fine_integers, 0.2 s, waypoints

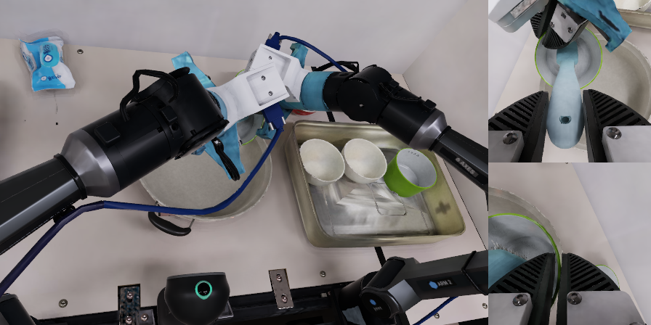R 353 -61 217, 60 40 -70, 80 -40 45, 6. L 246 18 271, 55 -42 -72, -82 -42 -38, 30. Camera -107 193 734, 48 -35 -80, -18 -94 30
35251,-6148,21667,23044,16960,12029,567,24633,1770,27086,23583,-16799,11604,3047

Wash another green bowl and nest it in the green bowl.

35254,-6150,21666,23044,16960,12029,0,24309,3121,26649,24119,-16914,11161,0
